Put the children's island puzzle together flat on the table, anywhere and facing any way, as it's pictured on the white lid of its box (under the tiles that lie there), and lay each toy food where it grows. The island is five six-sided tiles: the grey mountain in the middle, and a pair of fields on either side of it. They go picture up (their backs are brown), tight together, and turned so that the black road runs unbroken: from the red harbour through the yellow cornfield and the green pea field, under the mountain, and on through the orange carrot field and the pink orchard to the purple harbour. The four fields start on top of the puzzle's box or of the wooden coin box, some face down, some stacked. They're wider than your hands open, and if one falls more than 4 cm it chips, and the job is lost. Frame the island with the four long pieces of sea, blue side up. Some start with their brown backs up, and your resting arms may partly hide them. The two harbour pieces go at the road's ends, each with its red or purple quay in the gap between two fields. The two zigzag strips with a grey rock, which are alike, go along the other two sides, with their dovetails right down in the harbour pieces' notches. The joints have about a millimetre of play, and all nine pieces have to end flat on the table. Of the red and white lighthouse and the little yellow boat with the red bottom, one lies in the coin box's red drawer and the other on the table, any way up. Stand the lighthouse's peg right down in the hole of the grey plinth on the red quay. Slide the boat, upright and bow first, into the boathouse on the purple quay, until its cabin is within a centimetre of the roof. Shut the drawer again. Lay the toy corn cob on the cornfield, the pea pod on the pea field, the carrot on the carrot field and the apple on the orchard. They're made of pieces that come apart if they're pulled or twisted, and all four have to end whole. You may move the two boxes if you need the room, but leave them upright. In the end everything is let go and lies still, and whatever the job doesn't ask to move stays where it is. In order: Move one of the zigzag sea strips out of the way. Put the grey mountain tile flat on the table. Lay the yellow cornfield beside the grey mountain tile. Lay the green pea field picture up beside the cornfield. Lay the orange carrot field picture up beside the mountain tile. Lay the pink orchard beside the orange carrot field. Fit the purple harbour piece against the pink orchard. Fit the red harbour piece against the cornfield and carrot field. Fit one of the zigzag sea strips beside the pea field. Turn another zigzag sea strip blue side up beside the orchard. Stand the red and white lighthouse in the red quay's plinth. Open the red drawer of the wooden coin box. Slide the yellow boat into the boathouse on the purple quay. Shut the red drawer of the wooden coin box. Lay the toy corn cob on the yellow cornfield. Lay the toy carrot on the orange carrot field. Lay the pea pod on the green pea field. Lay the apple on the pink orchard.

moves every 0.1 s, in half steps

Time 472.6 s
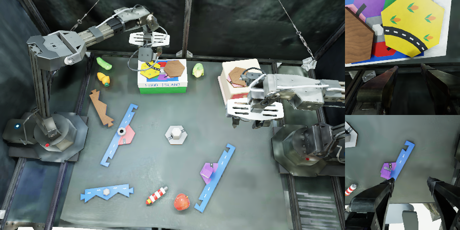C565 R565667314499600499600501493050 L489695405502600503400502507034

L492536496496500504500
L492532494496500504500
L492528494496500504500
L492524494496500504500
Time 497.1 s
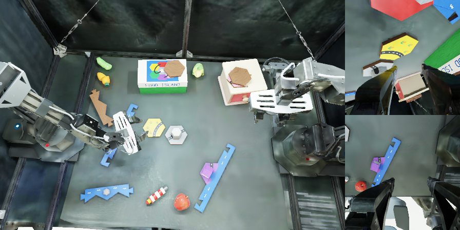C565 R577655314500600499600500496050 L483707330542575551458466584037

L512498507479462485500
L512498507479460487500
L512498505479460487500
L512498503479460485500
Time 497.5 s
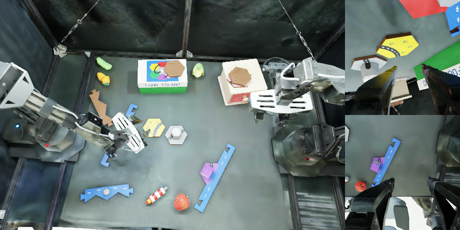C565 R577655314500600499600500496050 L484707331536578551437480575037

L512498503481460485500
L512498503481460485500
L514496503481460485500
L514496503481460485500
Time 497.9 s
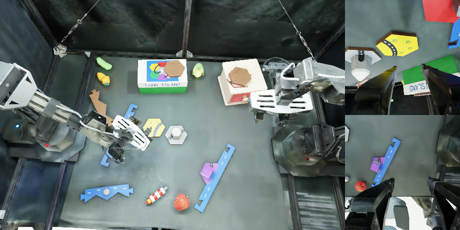C565 R577655314500600499600500496050 L484707332531581550420493559037

L512496505481460485500
L512496505479458485500
L512496503485472491500
L512498503494486494500
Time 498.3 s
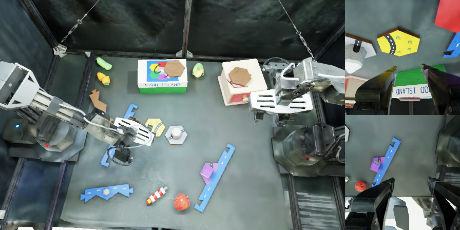C565 R577655314500600499600500496050 L485706332526584549410503543037

L512498499498494496500
L512496499
L514496499
L514496499
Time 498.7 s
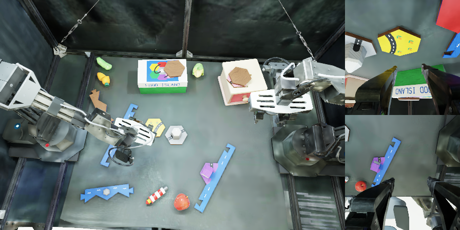C565 R577655314500600499600500496050 L485706332525583549409503542037

L510498499
L506498502
hold
hold
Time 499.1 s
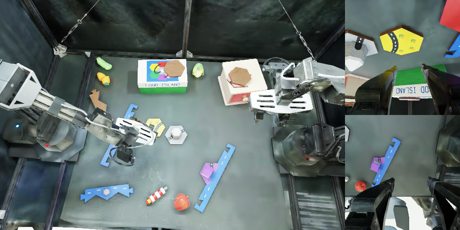C565 R577655314500600499600500496050 L486706332526583549409504541037

L502500502494486494500
L502500502487472491500
L502500502483464489500
L502500502483462491500
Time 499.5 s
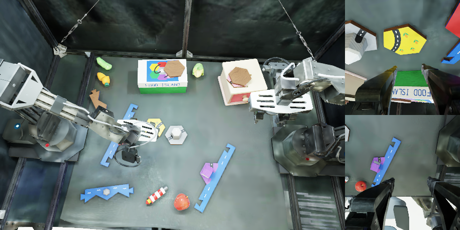C565 R577655314500600499600500496050 L487706333523586546404512525037

L502498502483462491500
L502500500483460491500
L502500502483460489500
L502500502483460489500
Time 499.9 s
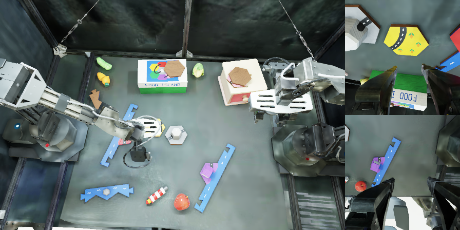C565 R577655314500600499600500496050 L487706333518589542402520499037

L502498500483460491500
L502498500483460491500
L502498500483460491500
L502498500483460491500
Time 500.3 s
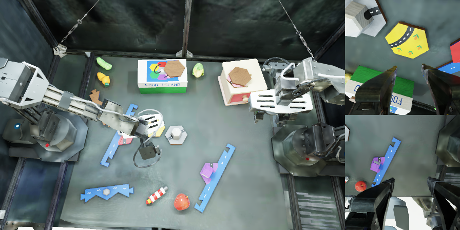C565 R577655314500600499600500496050 L487706334513592537407524473037

L502498500484460493500
L502498500486460493500
L504498500486458493500
L504498500484460493500
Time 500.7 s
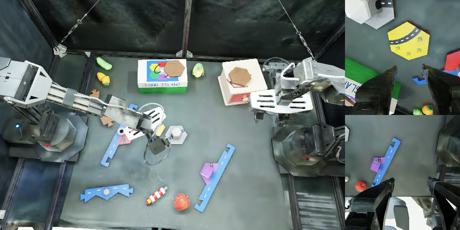C565 R577655314500600499600500496050 L487706334508595531418524448037

L504496500484460493500
L504496502484458493500
L504498500486458493500
L506498500486460493500
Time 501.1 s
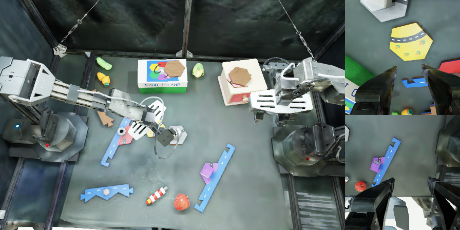C565 R577655314500600499600500496050 L487706335504597524435521427037

L506496498486460495500
L506496498484460495500
L504496500484458495500
L504496500484458495500
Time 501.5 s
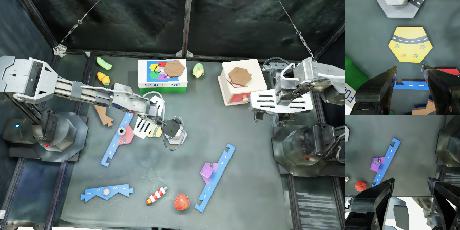C565 R577655314500600499600500496050 L488706335502599516457515411037

L504496500484458497500
L506496500484460497500
L506496500486460497500
L506496500486458497500
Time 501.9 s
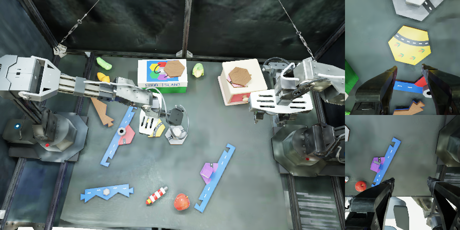C565 R577655314500600499600500496050 L488706335500600507482507402037

L506494498484458499500
L506494498484460499500
L506494500490474499500
L504496500494488498500
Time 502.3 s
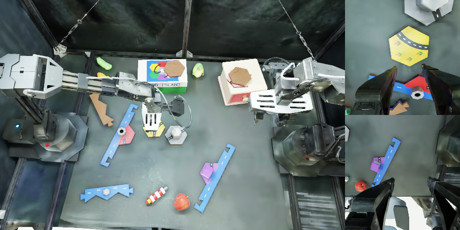C565 R577655314500600499600500496050 L488706335499600500502500400037

L504496496
L504496496
L504496498
L504494498
L502496498
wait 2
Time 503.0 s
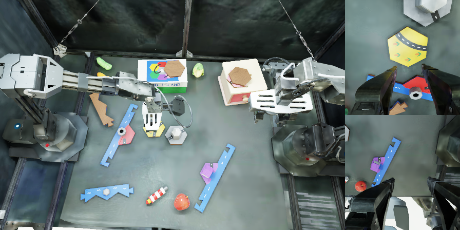C565 R577655314500600499600500496050 L489706335499600499503499400037

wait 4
L480516499
L458536500
L462532498
L462532500
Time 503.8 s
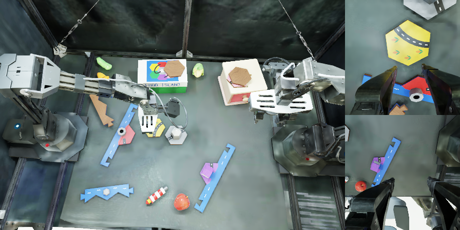C565 R577655314500600499600500496050 L484710335500600499504499400037

L460532500
L458536500
L468524500
L478524499
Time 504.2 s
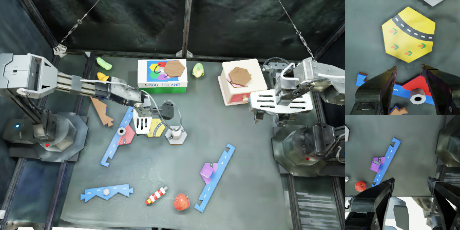C565 R577655314500600499600500496050 L480715335501600499504499400037

L484524501
L486528501
L486528499
L484530499
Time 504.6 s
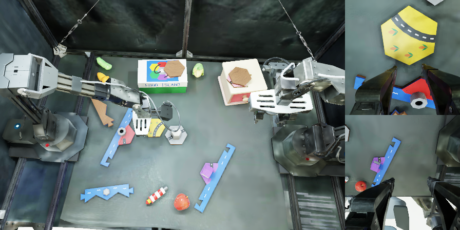C565 R577655314500600499600500496050 L480717335502600499504499400037

L484528499
L486524499
L486524499
L484524499
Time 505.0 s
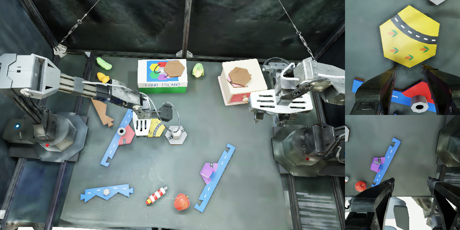C565 R577655314500600499600500496050 L479719335502600499504499400037

L484524499
L486520499
L486516499
L486514499
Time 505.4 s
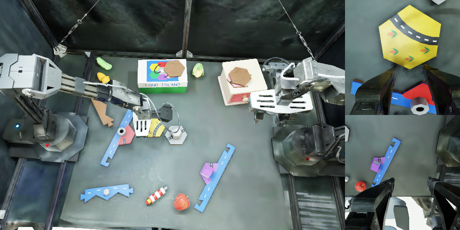C565 R577655314500600499600500496050 L479720335502600499504499400037

L486514499
L486514499
L490510499
L492506500
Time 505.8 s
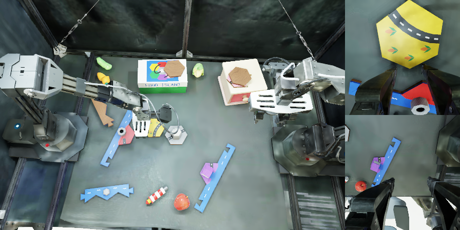C565 R577655314500600499600500496050 L478722334500600499503499400037

L496502500
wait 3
L508496500
L514494499
L518492501
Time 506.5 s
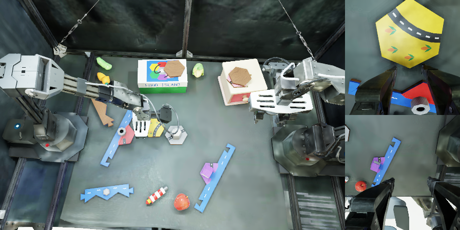C565 R577655314500600499600500496050 L478722335499600499503499400037

L522494501
L526494501
L528494501
L526492501
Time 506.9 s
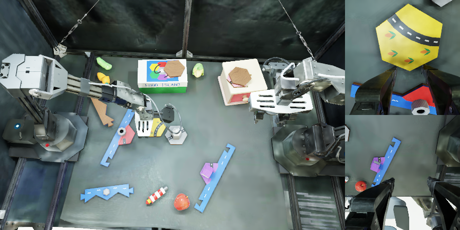C565 R577655314500600499600500496050 L480722335499600499503499400037

L524492501
L522494501
L518494499
L516494499
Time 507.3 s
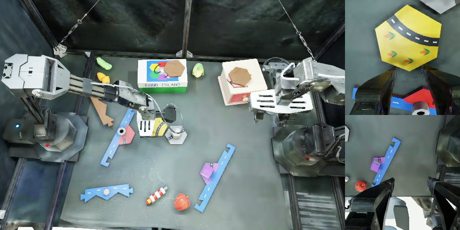C565 R577655314500600499600500496050 L482722335498600499503499400037

L514494499
L514494499
L514492499
L512492499
L508494498
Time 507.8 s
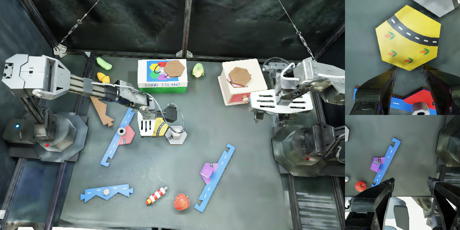C565 R577655314500600499600500496050 L483721335499600499503499400037

L506496498
L504498498
L504498498
hold
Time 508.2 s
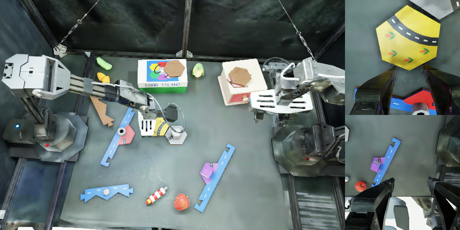C565 R577655314500600499600500496050 L483721335500600499504499400037

hold
hold
hold
L502500500
L502502498
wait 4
L496500500
L494500498
L490498499
L486498499
